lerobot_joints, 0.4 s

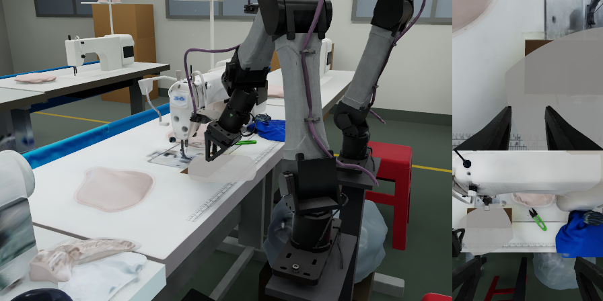R joints -12 73 90 -78 -6 -11, 276 -270 313, 49 0 -87, 0 -100 0, 90. L joints -48 107 66 -30 -21 -45, 310 -28 64, 47 1 -88, 0 -100 -1, 31. Camera -122 822 407, 40 -86 -33, -91 -42 0
{"right_j1.pos": -12.0, "right_j2.pos": 73.5, "right_j3.pos": 89.7, "right_j4.pos": -77.7, "right_j5.pos": -5.8, "right_j6.pos": -10.8, "right_grip.pos": 100, "left_j1.pos": -48.3, "left_j2.pos": 107.4, "left_j3.pos": 66.3, "left_j4.pos": -30.0, "left_j5.pos": -21.0, "left_j6.pos": -45.0, "left_grip.pos": 35}

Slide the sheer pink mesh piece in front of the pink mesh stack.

{"right_j1.pos": -12.0, "right_j2.pos": 73.5, "right_j3.pos": 89.7, "right_j4.pos": -77.7, "right_j5.pos": -5.8, "right_j6.pos": -10.8, "right_grip.pos": 100, "left_j1.pos": -47.4, "left_j2.pos": 112.4, "left_j3.pos": 70.0, "left_j4.pos": -32.2, "left_j5.pos": -16.8, "left_j6.pos": -44.9, "left_grip.pos": 34}
